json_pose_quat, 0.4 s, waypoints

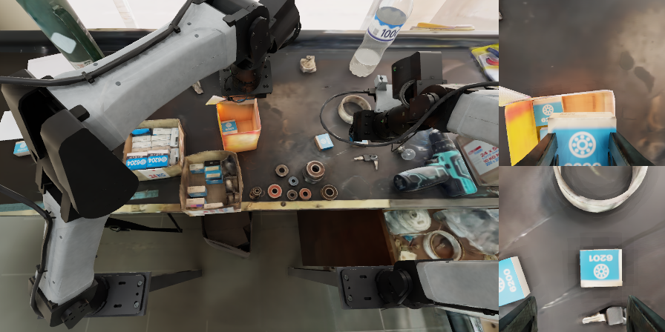R 352 -312 78, 40 -4 -92, -7 -100 2, 62. L 422 -7 147, 42 2 -91, 8 -100 2, 35. Camera 52 -2 548, 41 -3 -91, -2 -100 2
{"right": {"position": [0.352, -0.312, 0.078], "rotation": [0.015, 0.978, -0.035, 0.205], "gripper": 0.062}, "left": {"position": [0.422, -0.007, 0.147], "rotation": [0.000, 0.975, 0.043, 0.216], "gripper": 0.035}}

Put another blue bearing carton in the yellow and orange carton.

{"right": {"position": [0.346, -0.326, 0.076], "rotation": [0.007, 0.976, -0.025, 0.216]}, "left": {"position": [0.420, -0.009, 0.126], "rotation": [-0.012, 0.976, 0.045, 0.214], "gripper": 0.031}}
